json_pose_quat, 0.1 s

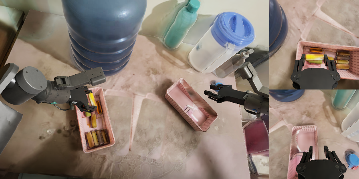R 439 -185 135, 49 51 -71, 73 -68 1, 34. L 337 269 94, 26 -51 -82, -89 -45 0, 55. Camera 118 219 706, 42 -15 -89, 8 -98 21
{"right": {"position": [0.439, -0.185, 0.135], "rotation": [0.149, -0.847, -0.368, -0.352], "gripper": 0.034}, "left": {"position": [0.337, 0.269, 0.094], "rotation": [0.156, 0.811, -0.502, 0.256], "gripper": 0.055}}

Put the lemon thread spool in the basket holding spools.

{"right": {"rotation": [0.149, -0.847, -0.369, -0.353], "gripper": 0.035}, "left": {"position": [0.337, 0.268, 0.080], "rotation": [0.158, 0.812, -0.500, 0.258], "gripper": 0.015}}
